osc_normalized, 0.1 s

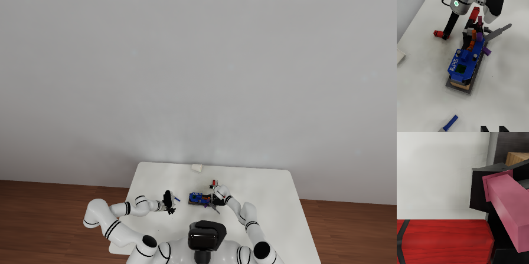R 498 -85 19, 50 7 -86, 0 100 8, 24. L 273 204 184, 27 -29 -92, -94 -28 -19, 20. Camera -51 22 1338, 66 3 -75, 4 -100 0

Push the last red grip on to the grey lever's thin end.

[-0.003, 0.005, 0.000, 0.002, 0.000, 0.007, 1.00, 0.000, 0.000, 0.000, 0.000, 0.000, 0.000, 0.36]
